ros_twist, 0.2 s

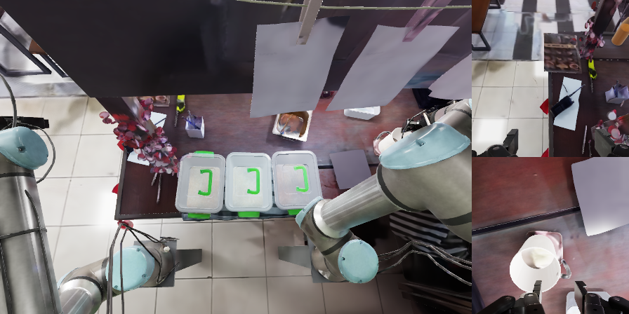R 463 -678 221, 23 -3 -97, 23 97 2, 42. L 365 557 523, 46 -1 -89, 0 -100 1, 88. Camera 47 20 1094, 35 0 -94, -2 -100 0

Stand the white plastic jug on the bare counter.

right_twist: {linear: {x: 0.015, y: -0.051, z: -0.027}, angular: {x: 0.03, y: 0.12, z: -0.05}}
right_gripper: {position: 0.042}
left_twist: {linear: {x: 0.000, y: 0.000, z: 0.000}, angular: {x: 0.00, y: 0.00, z: 0.00}}
left_gripper: {position: 0.088}
